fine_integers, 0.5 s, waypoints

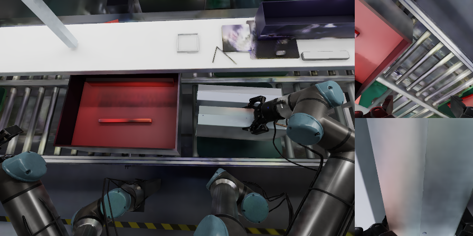R 362 -260 318, 1 50 -87, -100 6 2, 86. L 249 629 461, 39 34 -86, -66 75 0, 88. Camera 156 -27 1037, 28 7 -96, 2 -100 -7
36186,-26011,31780,-18684,19878,5169,8592,24876,62908,46127,-9347,24518,2538,8756

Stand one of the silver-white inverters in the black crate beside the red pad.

36425,-21654,52693,-19205,19415,5173,4529,24887,62916,46141,-9351,24518,2538,8760
